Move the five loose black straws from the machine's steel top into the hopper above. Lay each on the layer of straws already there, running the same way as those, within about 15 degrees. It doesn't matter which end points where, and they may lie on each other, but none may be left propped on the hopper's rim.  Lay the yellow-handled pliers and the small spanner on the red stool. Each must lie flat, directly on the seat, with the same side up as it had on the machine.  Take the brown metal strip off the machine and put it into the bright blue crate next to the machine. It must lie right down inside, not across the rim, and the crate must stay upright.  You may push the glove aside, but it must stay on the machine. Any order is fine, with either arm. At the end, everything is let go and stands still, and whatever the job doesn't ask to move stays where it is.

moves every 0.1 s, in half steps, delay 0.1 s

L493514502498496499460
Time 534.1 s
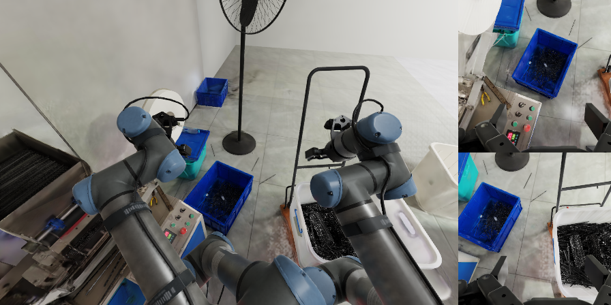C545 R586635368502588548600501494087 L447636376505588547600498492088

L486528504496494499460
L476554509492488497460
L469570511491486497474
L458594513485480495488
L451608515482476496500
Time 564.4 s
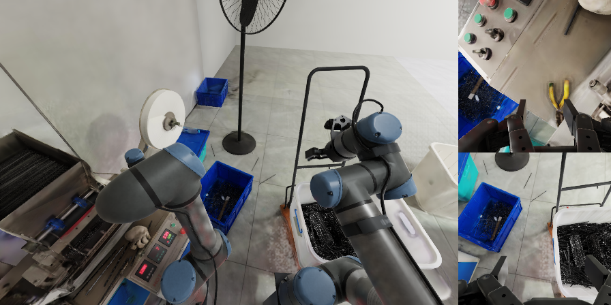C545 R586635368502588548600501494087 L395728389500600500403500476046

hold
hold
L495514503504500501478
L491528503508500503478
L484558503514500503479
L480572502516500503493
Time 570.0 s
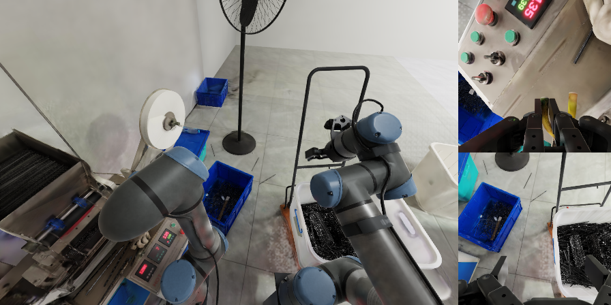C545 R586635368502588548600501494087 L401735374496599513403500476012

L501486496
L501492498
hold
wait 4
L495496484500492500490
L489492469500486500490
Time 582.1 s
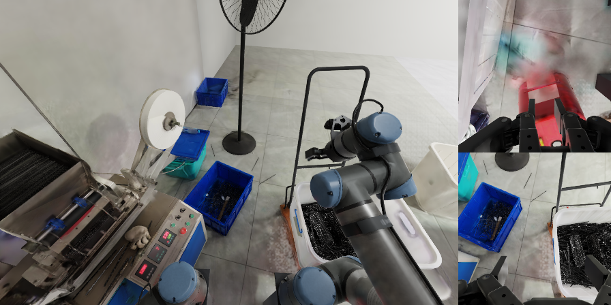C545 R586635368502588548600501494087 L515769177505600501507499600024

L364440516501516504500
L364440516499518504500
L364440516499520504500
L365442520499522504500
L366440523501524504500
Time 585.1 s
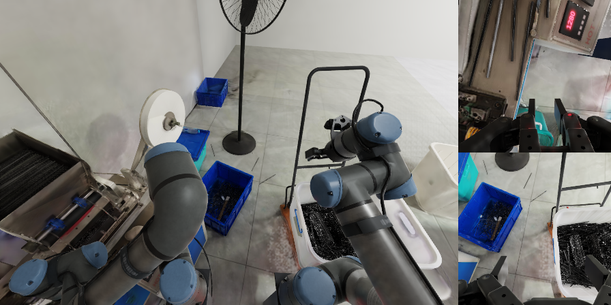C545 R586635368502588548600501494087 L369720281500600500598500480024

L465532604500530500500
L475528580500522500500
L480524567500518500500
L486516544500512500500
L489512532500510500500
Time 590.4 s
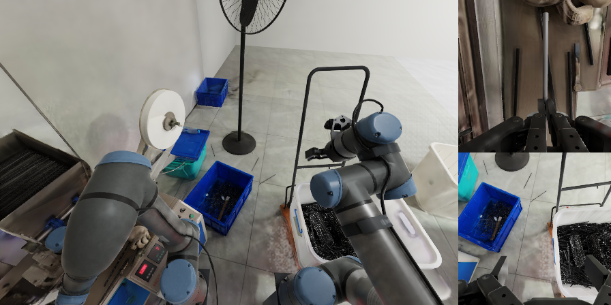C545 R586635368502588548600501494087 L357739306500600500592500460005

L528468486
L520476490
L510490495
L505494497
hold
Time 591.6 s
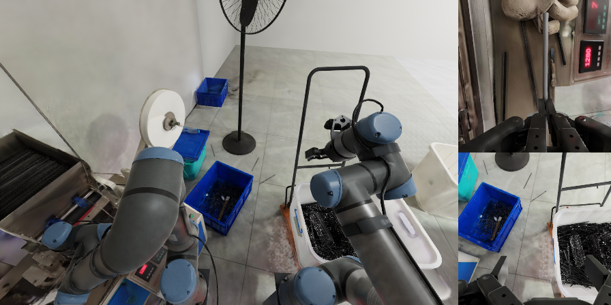C545 R586635368502588548600501494087 L366723305501600500592499460005

L539376523
L542360527
L542358527
L538354525
L534354526
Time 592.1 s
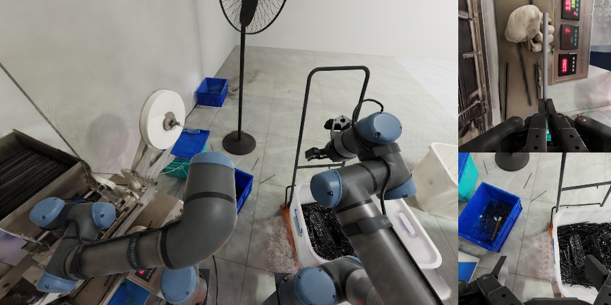C545 R586635368502588548600501494087 L374696311501600500592499460005

L524352523
L520352523
L512350521
L508350521
L502350520
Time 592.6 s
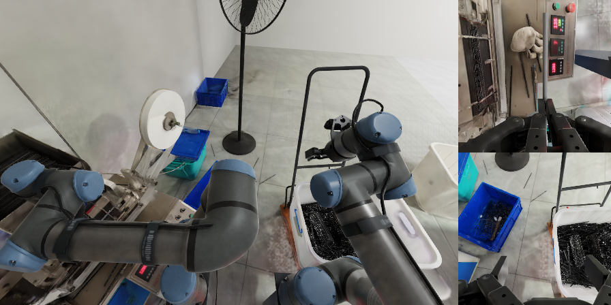C545 R586635368502588548600501494087 L379658316500600500592500460005

L500352519
L493352521
L487352521
L465360530
L448368537
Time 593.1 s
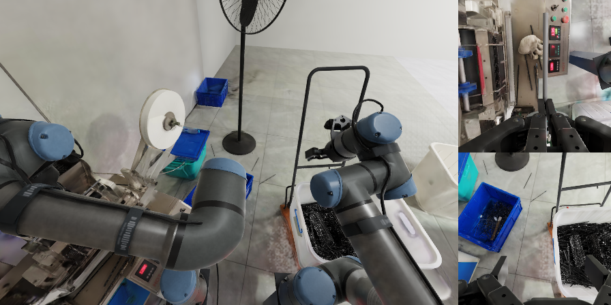C545 R586635368502588548600501494087 L377624321500600500592500460005

L414394549
L396414554
L375448560
L369468560
L362488562
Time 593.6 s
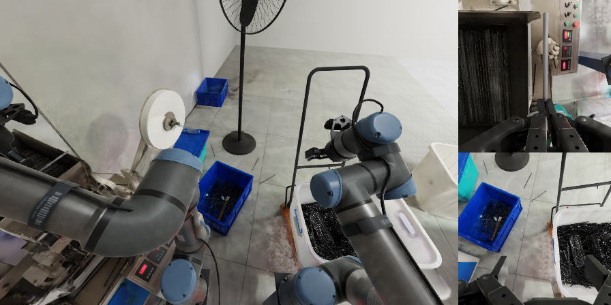C545 R586635368502588548600501494087 L353606334500600500592500460005

L362496562
L364508560
L367516557
L387548547
L405576540
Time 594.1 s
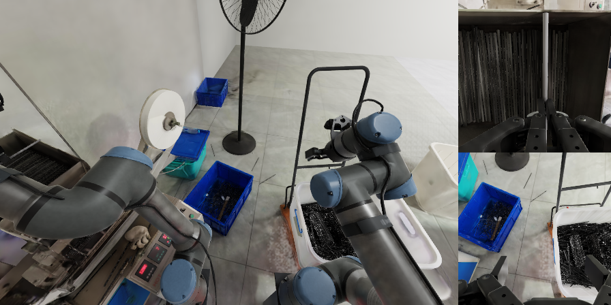C545 R586635368502588548600501494087 L323608347500600500592500460005

L444600523
L466608514
L492604504
L497592503
L502576501
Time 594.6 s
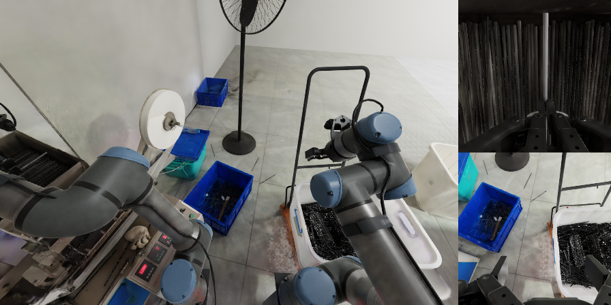C545 R586635368502588548600501494087 L315632350501600500592499460005

L502564501
L502542501
L500532500
L500514500
L500506500
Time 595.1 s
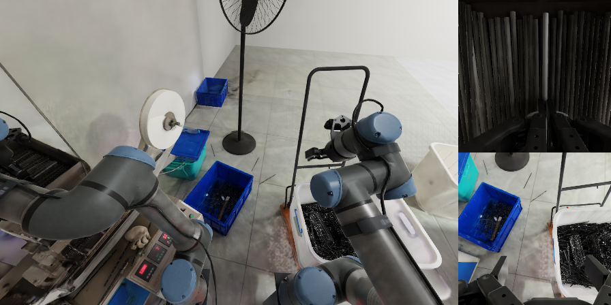C545 R586635368502588548600501494087 L315643350501600500592499460005

hold
hold
L500498500500498500520
L500496500500498500520
L500496500500500500520
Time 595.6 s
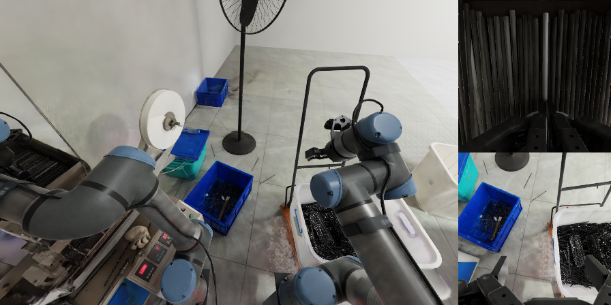C545 R586635368502588548600501494087 L315642350500600500592500461010

L500498500500500500509
L500484500
L500466500
L500436500
L500422500
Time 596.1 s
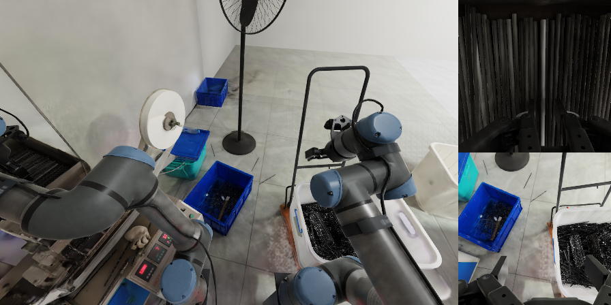C545 R586635368502588548600501494087 L315636350500600500592500461025

L513396494
L525382489
L560392471
L587414459
L619452447
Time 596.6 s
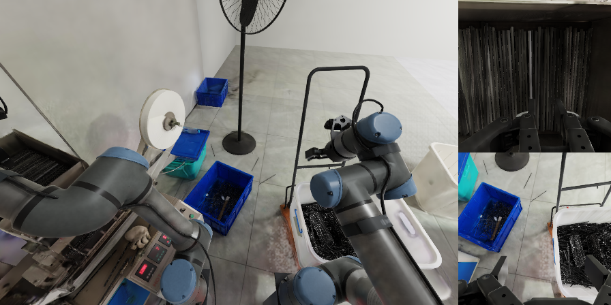C545 R586635368502588548600501494087 L325612346501600500592500461025

L630472444
L637494442
L635496442
L633510441
L632520439
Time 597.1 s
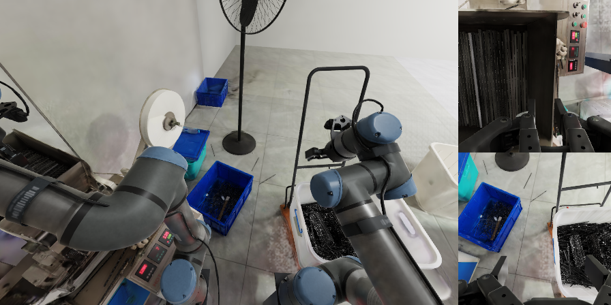C545 R586635368502588548600501494087 L356609333500600500592500461025

L623548442
L611570444
L583602452
L563620458
L532638468
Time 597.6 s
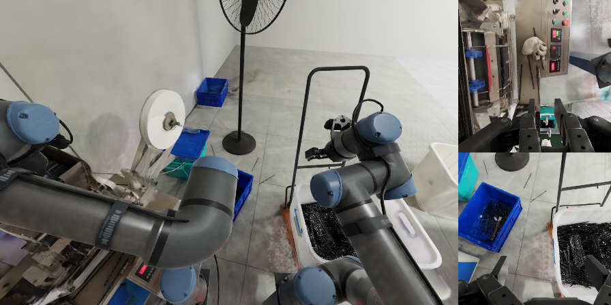C545 R586635368502588548600501494087 L379627321500600500592500461025

L516644476
L500646481
L497646482
L495646484
L494648485
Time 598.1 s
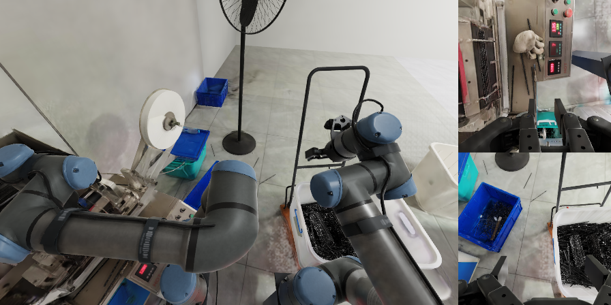C545 R586635368502588548600501494087 L380657317500600500592500461025

L490648486
L485646489500496500500
L475646492500494500500
L470646494500490500500
L463642498500490500500
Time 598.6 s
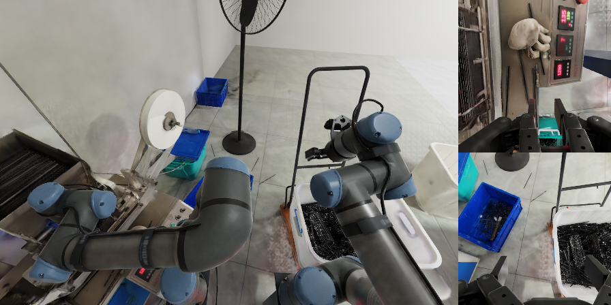C545 R586635368502588548600501494087 L376694314499600500593500464025

L460636501501488498500
L459620503501488498500
L461608504501488498500
L469586504500490500500
L473572504500490500500
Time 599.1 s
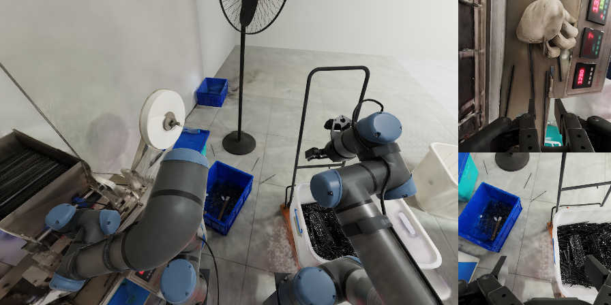C545 R586635368502588548600501494087 L366720315500600500596500473025

L484548503500494500500
L489534501
L497516501
L500508500
hold
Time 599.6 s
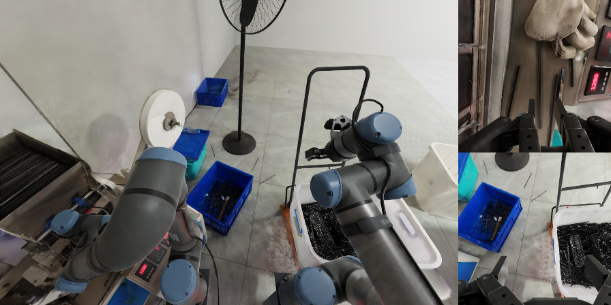C545 R586635368502588548600501494087 L364727315499600500597501475025

hold
L500520500
L499536502
L497566501
L497582501
L499598502
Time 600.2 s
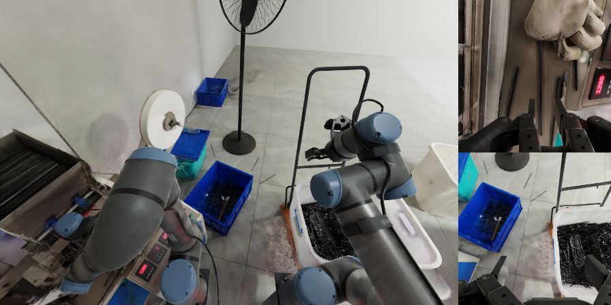C545 R586635368502588548600501494087 L363737315499600500597501475025

L499598502501498498500
L501584503
L499570502
L500546500
L500532500
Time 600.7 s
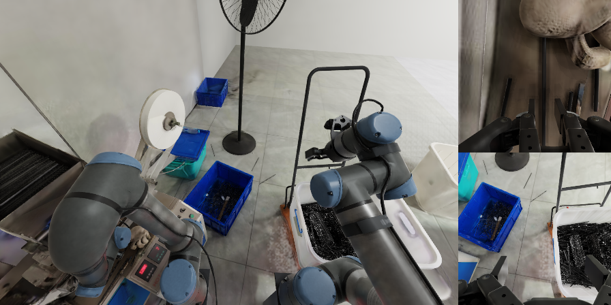C545 R586635368502588548600501494087 L363755316500600500597500476025

L502518501
L502514501
L502506501
hold
hold
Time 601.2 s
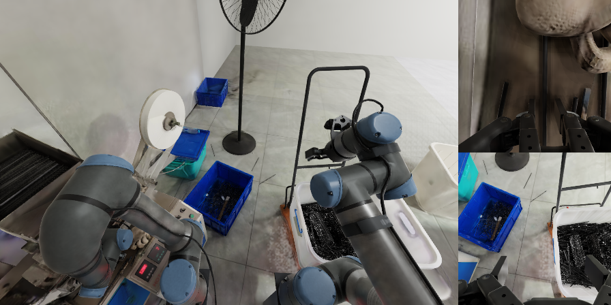C545 R586635368502588548600501494087 L363757316500600500597500476025

hold
L500500500500500500476
L500500500500500500476
L500500500500500500477
L500502500500500500492
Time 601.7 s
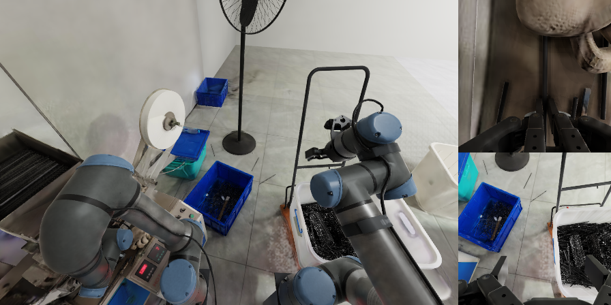C545 R586635368502588548600501494087 L363757316500600500597500476007

hold
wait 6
L498498487
L494496475
L487492449
L482492435
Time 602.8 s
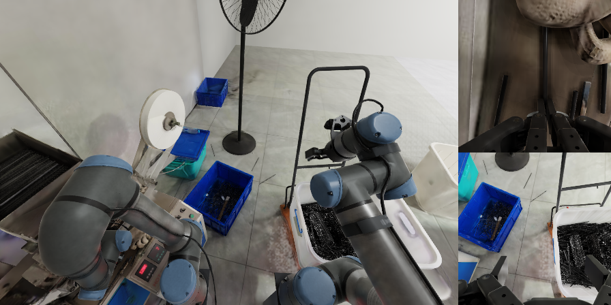C545 R586635368502588548600501494087 L362757313500600500597500476005

L486456447
L493420470
L502398488
L510408489
L518428489
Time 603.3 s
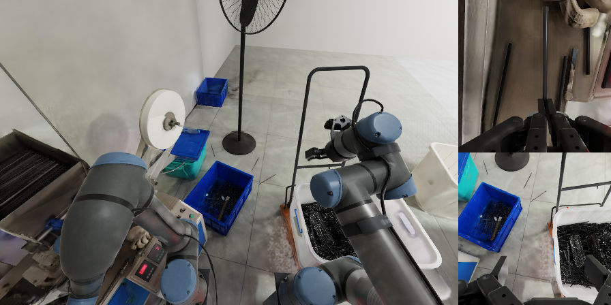C545 R586635368502588548600501494087 L362742304501600501597500476005

L521442488
L516462489
L513474492
L506488496
L503494499
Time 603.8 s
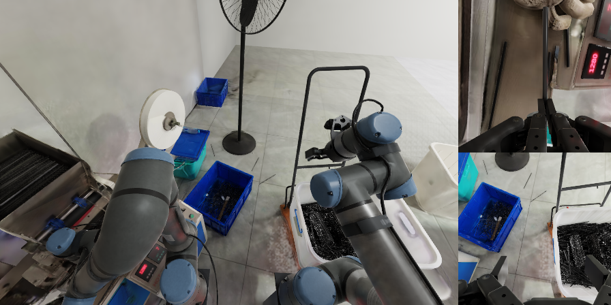C545 R586635368502588548600501494087 L365733302500600501597500476005

hold
hold
L503484503
L506468506500502500496
L513438513499506502496
L518422515499508502496
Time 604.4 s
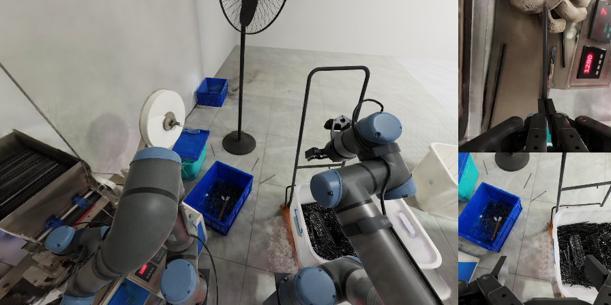C545 R586635368502588548600501494087 L367728303501600501597500475005

L527394521499510502496
L530378525500510500496
L531362527500512500496
L533360528500512500496
L529358527499510502496
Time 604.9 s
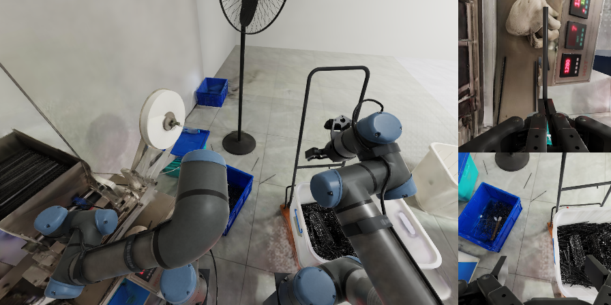C545 R586635368502588548600501494087 L374700309501600500594500467005

L527358528499510502496
L519356525499508502496
L515356524500506500496
L510354520
L506354519
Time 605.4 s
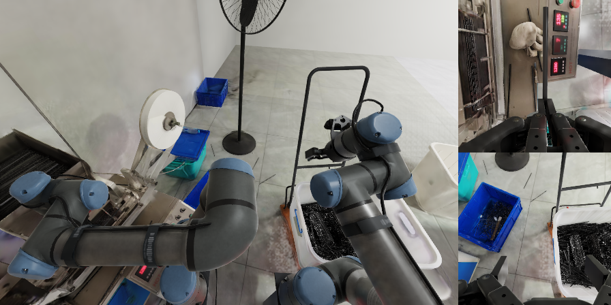C545 R586635368502588548600501494087 L379667315500600500592500461005

L503354518
L499356516
L494356519
L491356520
L474360527
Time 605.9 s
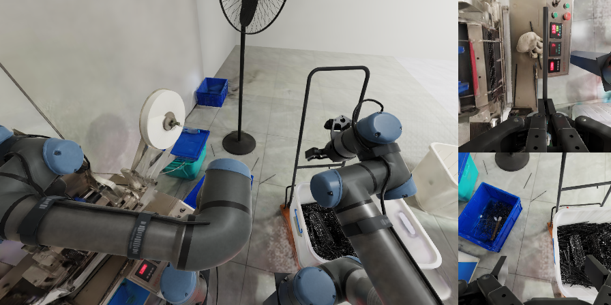C545 R586635368502588548600501494087 L379637318500600500592500461005

L458366532
L427386543
L410404550
L386436557
L375456558
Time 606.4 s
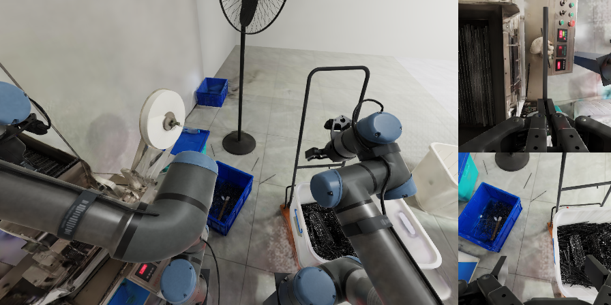C545 R586635368502588548600501494087 L365610327500600500592500461005

L367482559
L365492558
L367510557
L370520554
L395554543
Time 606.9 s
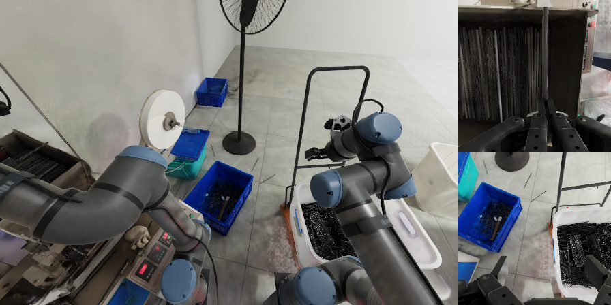C545 R586635368502588548600501494087 L332607342500600500592500461005

L417580536
L453602520
L473606512
L493602502
L497590501
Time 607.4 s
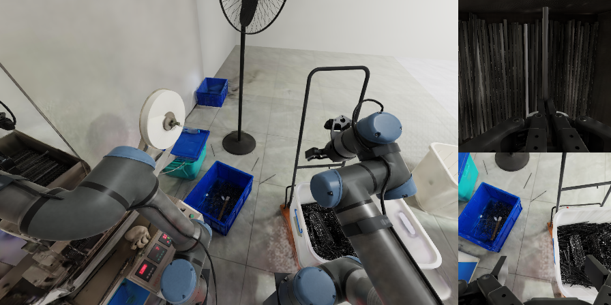C545 R586635368502588548600501494087 L320628347500600500592500461005

L500572500
L500560500
L500540500
L500532500
L500514500
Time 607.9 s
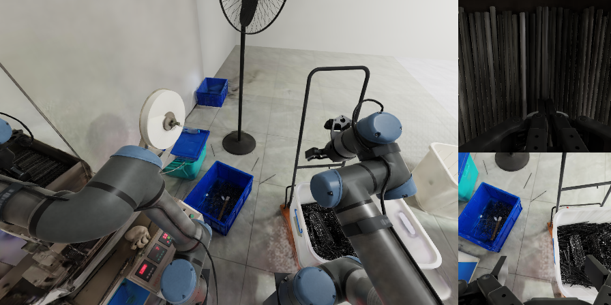C545 R586635368502588548600501494087 L320641347500600500592500461005

L500506500
hold
hold
L500498500500502500518
L500498500500502500518
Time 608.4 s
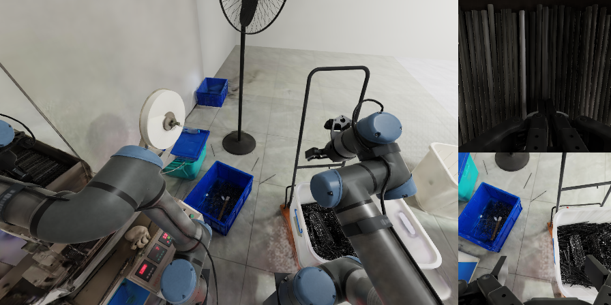C545 R586635368502588548600501494087 L320642347500600500592500461005

L500498500500502500518
L500498500500500500507
L500482500
L500464500
L499436502
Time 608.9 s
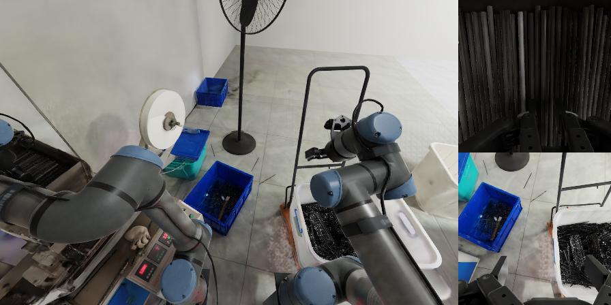C545 R586635368502588548600501494087 L320640347500600500592500461023

L499422502
L510396495
L523382489
L559390473
L587410461
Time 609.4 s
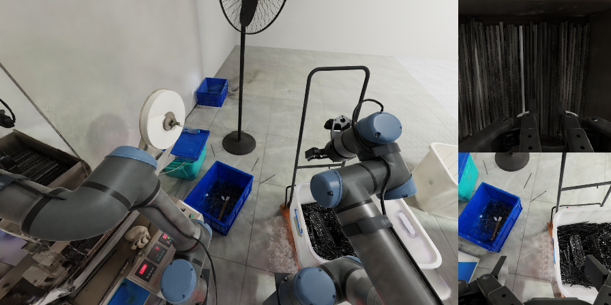C545 R586635368502588548600501494087 L325616345500600500592500461023

L616448448
L626470445
L635496442
L633500441
L628520437
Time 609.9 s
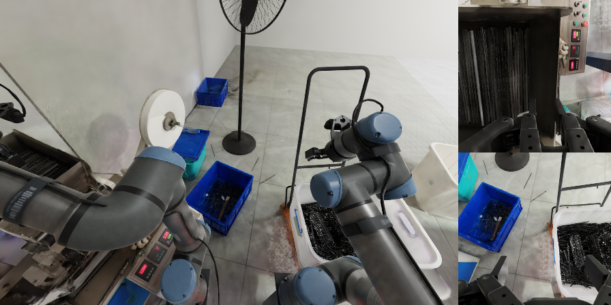C545 R586635368502588548600501494087 L354609332500600500592500461023

L623534435
L604566433
L587588434
L554616440
L533626446
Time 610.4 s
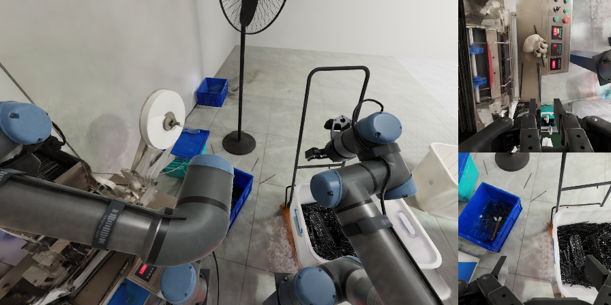C545 R586635368502588548600501494087 L377625318500600500592500461023

L506636456
L497638459
L487640462
L487640462
L485640463
